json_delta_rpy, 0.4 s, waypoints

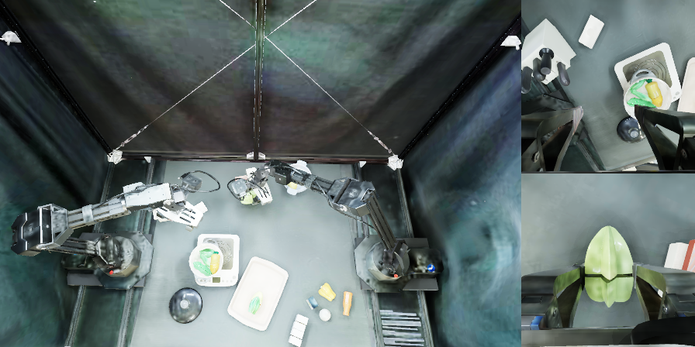R 247 14 22, -17 33 -93, 90 43 -1, 41. L 76 230 237, -1 1 -100, -41 -91 0, 60. Camera -218 4 1217, 43 -2 -90, 1 -100 3

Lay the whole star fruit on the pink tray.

{"right": {"position": {"x": -5.5, "y": 0.5, "z": 39.8}, "rotation": {"roll": 0.6, "pitch": -0.6, "yaw": 0.2}, "grip": 0.58}, "left": {"position": {"x": 0.1, "y": -0.1, "z": 0.0}, "grip": 0.99}}
